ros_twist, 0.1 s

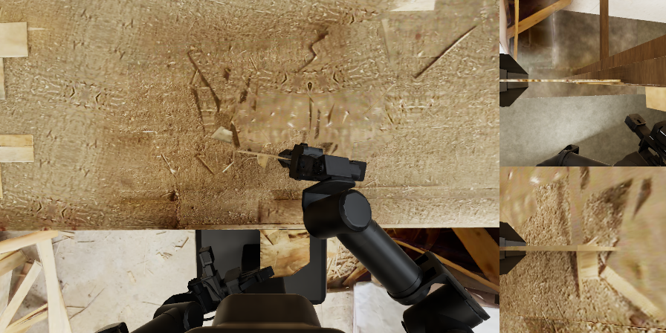R 254 -66 34, 6 42 -91, -98 17 1, 3. L -69 -18 -6, 35 -94 1, -1 0 100, 3. Camera 316 6 865, -10 2 -99, -2 -100 -2

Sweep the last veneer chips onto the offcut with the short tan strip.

right_twist: {linear: {x: 0.068, y: 0.072, z: 0.028}, angular: {x: -0.01, y: 0.06, z: 0.47}}
right_gripper: {position: 0.000}
left_twist: {linear: {x: 0.000, y: 0.000, z: 0.000}, angular: {x: 0.00, y: 0.00, z: 0.00}}
left_gripper: {position: 0.000}
